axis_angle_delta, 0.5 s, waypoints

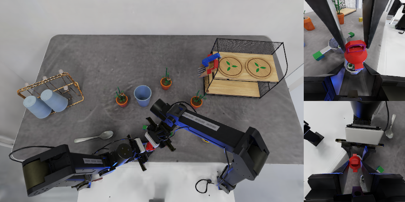R 149 8 90, -38 44 -81, 81 59 -5, 31. L 145 22 19, 38 -74 -55, -89 -46 0, 44. Camera -7 2 887, 41 1 -91, 1 -100 -1

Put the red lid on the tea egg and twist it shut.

right position: 0.3 0.4 0.0; rotation: 0.33 -0.92 0.20 1.1; gripper: 0.0
left rotation: -0.08 -0.35 -0.93 0.1; gripper: 0.0
